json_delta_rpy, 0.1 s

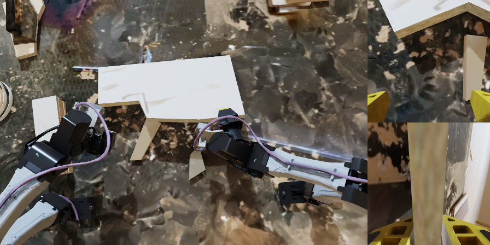R 256 -128 126, 83 13 -55, 55 5 83, 20. L 225 252 169, 43 -23 -87, -37 -93 6, 78. Camera 51 10 1073, 20 -1 -98, -7 -100 0

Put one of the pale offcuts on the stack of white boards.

{"right": {"position": {"x": 7.4, "y": 1.3, "z": 11.1}, "rotation": {"roll": 0.1, "pitch": 2.8, "yaw": -0.1}, "grip": 0.00}, "left": {"position": {"x": -2.9, "y": -9.0, "z": -6.5}, "rotation": {"roll": -0.5, "pitch": -0.3, "yaw": -1.3}, "grip": 0.82}}
